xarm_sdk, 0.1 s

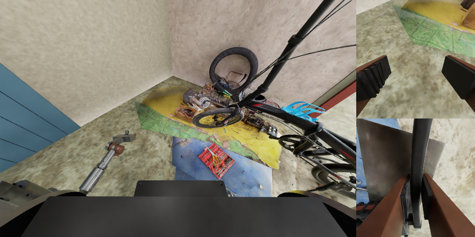R 79 -647 142, -1 -1 -100, -75 -66 1, 13. L 651 455 220, 73 0 -68, 1 -100 1, 72. Base. Camera 154 0 1004, 66 2 -75, 0 -100 -2
right.set_servo_cartesian([79.4, -647.1, 141.5, 179.4, -0.1, -49.0])
right.set_gripper_position(151)
left.set_servo_cartesian([650.6, 454.7, 219.6, 178.9, -46.8, 1.4])
left.set_gripper_position(850)
base.move(0.0, 0.0, 0.0)

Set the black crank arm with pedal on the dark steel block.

right.set_servo_cartesian([83.3, -646.7, 135.9, 179.7, -0.2, -48.9])
right.set_gripper_position(0)
left.set_servo_cartesian([650.7, 454.7, 219.6, 178.9, -46.7, 1.3])
